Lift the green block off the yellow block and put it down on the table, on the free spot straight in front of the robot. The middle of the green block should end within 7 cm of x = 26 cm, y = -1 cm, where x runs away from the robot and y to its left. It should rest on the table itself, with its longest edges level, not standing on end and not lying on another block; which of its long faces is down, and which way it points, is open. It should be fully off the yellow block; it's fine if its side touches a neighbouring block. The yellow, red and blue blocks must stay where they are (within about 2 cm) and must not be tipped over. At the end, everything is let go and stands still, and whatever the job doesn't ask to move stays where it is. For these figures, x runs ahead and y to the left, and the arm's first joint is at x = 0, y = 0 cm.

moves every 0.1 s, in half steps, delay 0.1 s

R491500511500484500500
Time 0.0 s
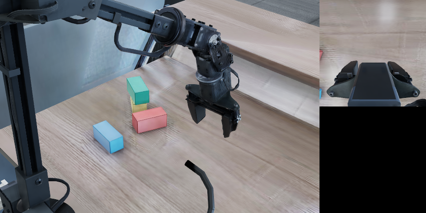C534 R522604391517598512428504569052

R481494528502468499500
R465492546502462501500
R453494560502462501500
R465496544501474502500
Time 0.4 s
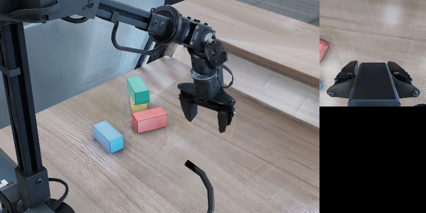C534 R518604395514598515417504555052

R465496544501476502500
R456496555501470502500
R458496548501474502500
R456496548501472502500
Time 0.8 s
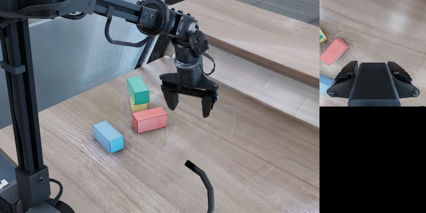C534 R512604404512598517408504540052

R454496555501466504500
R458496548501474504500
R457498546501474502500
R451496554501468502500
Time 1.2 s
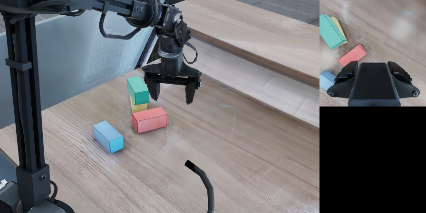C534 R505604413507598519403503523052

R457496546501474502500
R459498543499474502500
R461500543499472502500
R461498543501474502500
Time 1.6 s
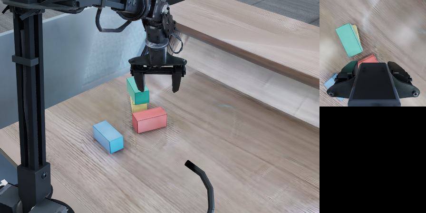C534 R498604421504598520400503505052

R472498525501484504500
R477498521501482502500
R477498521501480502500
R476496524501480502500
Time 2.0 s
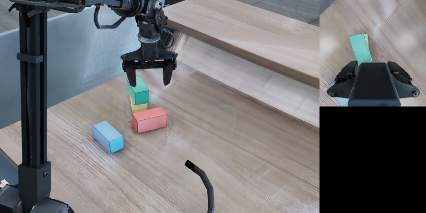C534 R494604426501598520400502492052

R478498519499482502500
R482498516501486502500
R482496516501484502500
R482496516501478502500
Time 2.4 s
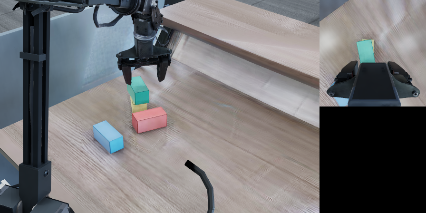C534 R492604429498598520402502482052

R482496516501476502500
R483498513501480502500
R486498510501490502500
R489496505
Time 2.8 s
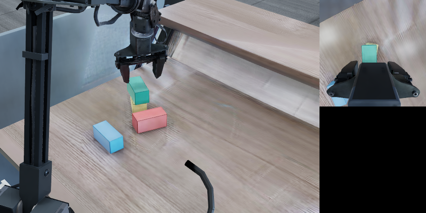C534 R490604431496598520405502470052

R490496503
R491496505
R491496505
R491496505
R491496505
R491496505
R491496505
R492496502
R494498502
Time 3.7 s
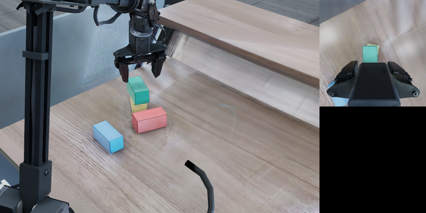C534 R489604432495598519405501469052

hold
R497498503
hold
R496498501
R496498501
hold
R496498501
hold
R496498501
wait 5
R498518501
R496536501
R499544502
R499542502
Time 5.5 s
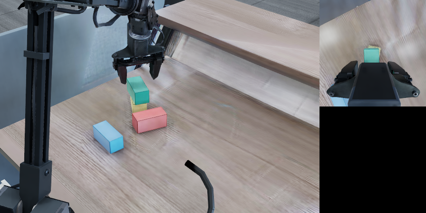C534 R488607433494598520405501469052

R499534502
R499524502
R499514502500498500460
R500508500500500500460
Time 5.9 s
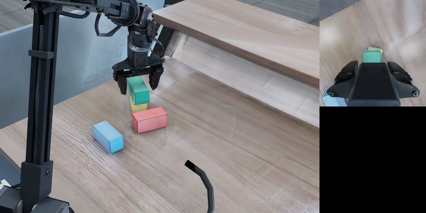C534 R488612433494598519405500469045

R500504500502500499463
R501502502502500499472
R502504501502500499472
R501502502502500499472
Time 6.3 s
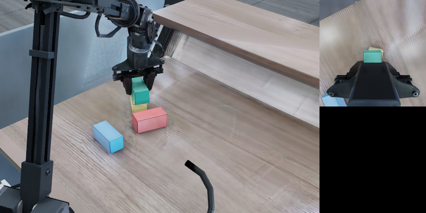C534 R488613433494598519405500468029

R501488502
R502472501
R505444494
R506424486
R508440493505502496490
R510472499505502496490
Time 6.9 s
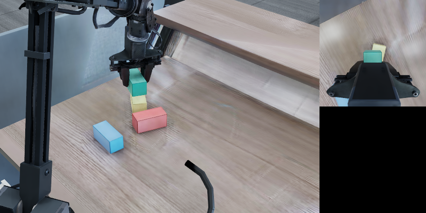C534 R487605431492598517406498467029

R508492498
R506494498
R506494498
R506494500
R504494501
R502496499
R502496499
hold
R512498476
R525498449
R535496434
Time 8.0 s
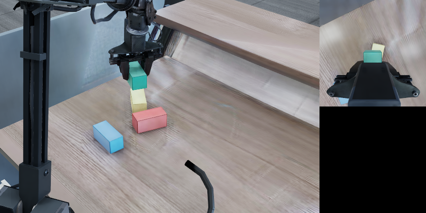C534 R488603429492598517406498466029

R541498434
R537496435
R525496457
R527498457
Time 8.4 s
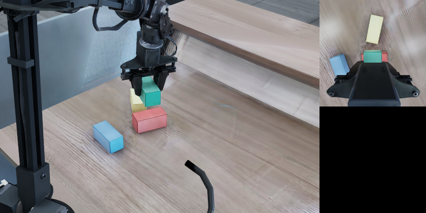C534 R494603415493598516406498466029

R530504445
R537506433
R527502457
R527504457
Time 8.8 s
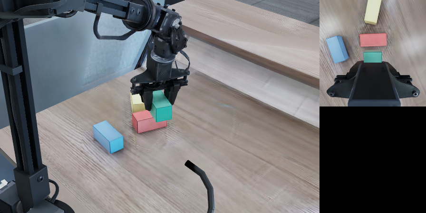C534 R499604405492598516406498466029

R530512445
R535514434
R525508457
R524514462
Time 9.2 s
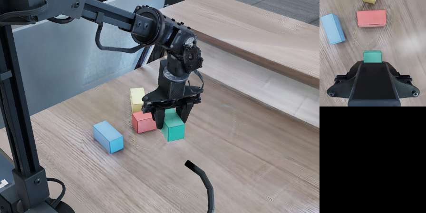C534 R504606394492598516406498466029

R526526453
R525528451
R524534460
R519546465
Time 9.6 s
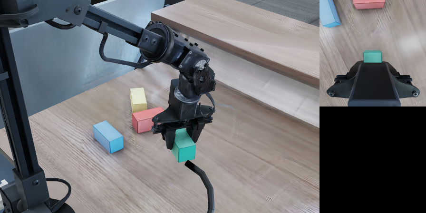C534 R508610386492598518406499466029

R513552473
R508550483
R502540493
R501530496
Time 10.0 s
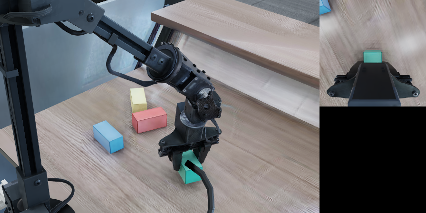C534 R510618383494598519406500466029

R501518496
R501510498
R501506498500500500523
R501508496500500500523
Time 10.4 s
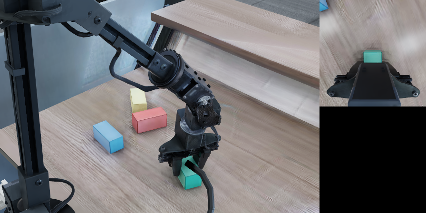C534 R510620382493598519406500467031

R501506498500500500518
R501508496
R501508496
R501506498
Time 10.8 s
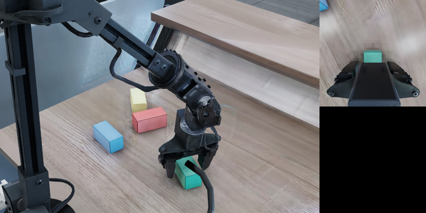C534 R510620382493598519406500466050

R501506498
R501492498
R501478498
R501458498
R501440498
R508420498
R508408498
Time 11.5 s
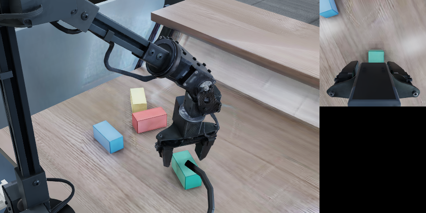C534 R508612382489598518406496466050

R508442498503502495500
R508480498503502495500
R503500497
hold
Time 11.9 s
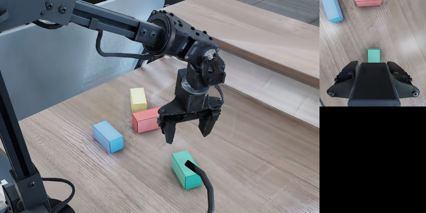C534 R509602383491598520406498466050

hold
R501502496
R501502496
hold
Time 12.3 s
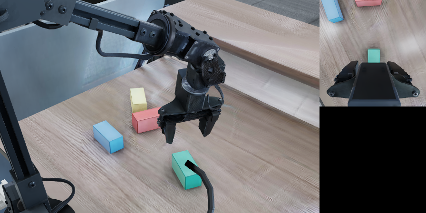C534 R509602383491598520406498466050

hold
hold
hold
hold
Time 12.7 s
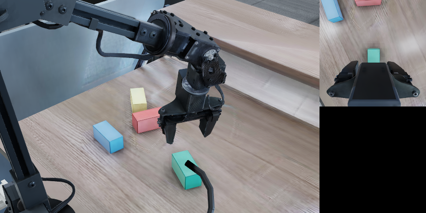C534 R509602382491598520406498467050

hold
hold
hold
hold
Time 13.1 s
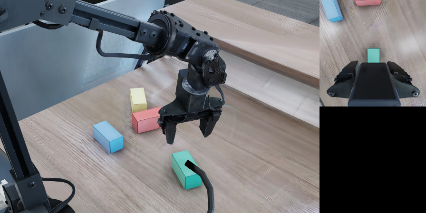C534 R510602382491598520406498467050

done
